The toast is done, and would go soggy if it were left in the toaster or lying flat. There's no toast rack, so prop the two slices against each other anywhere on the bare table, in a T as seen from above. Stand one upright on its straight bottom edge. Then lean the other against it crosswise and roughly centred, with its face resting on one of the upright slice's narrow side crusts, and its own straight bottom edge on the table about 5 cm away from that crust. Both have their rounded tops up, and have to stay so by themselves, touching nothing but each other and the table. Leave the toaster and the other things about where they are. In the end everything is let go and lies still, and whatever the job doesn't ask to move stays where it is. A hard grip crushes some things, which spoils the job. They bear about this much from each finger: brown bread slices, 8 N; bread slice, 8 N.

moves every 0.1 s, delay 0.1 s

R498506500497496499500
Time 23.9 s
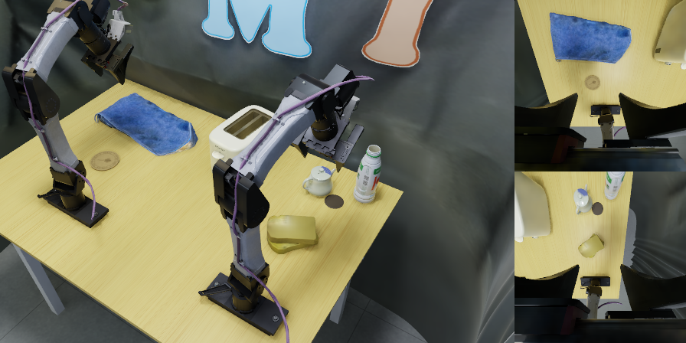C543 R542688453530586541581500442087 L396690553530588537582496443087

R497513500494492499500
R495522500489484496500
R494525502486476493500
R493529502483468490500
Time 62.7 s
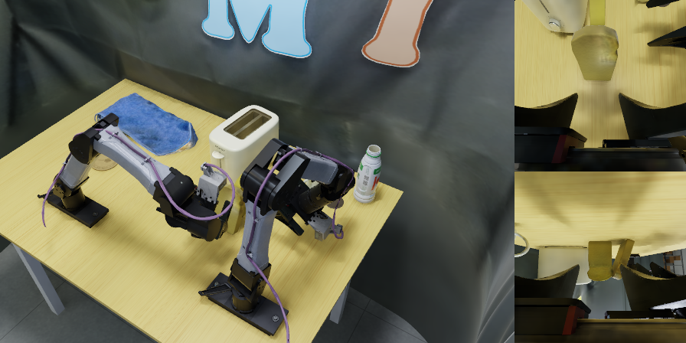C543 R518745470452583528444496417086 L475741456547559565581500442087

hold
hold
hold
hold
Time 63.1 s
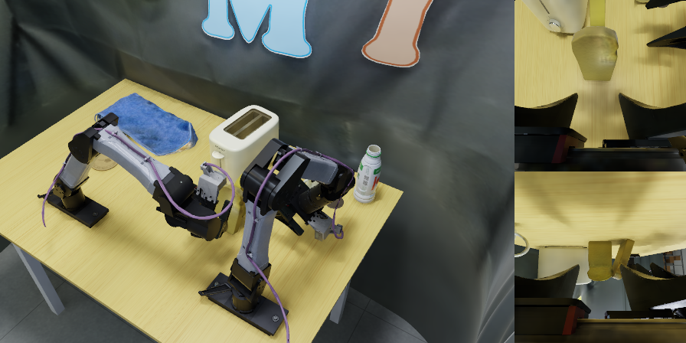C543 R518745470452583528444496417086 L475741456547559565581500442087

hold
hold
hold
hold
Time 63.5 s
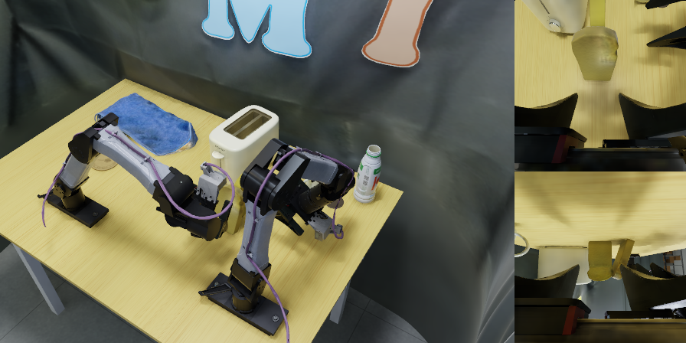C543 R518745470452583528444496417086 L475741456547559565581500442087

hold
hold
hold
hold
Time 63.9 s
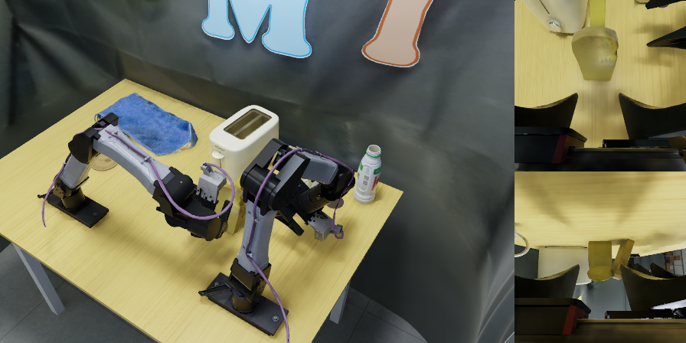C543 R518745470452583528444496417086 L475741456547559565581500442087

done
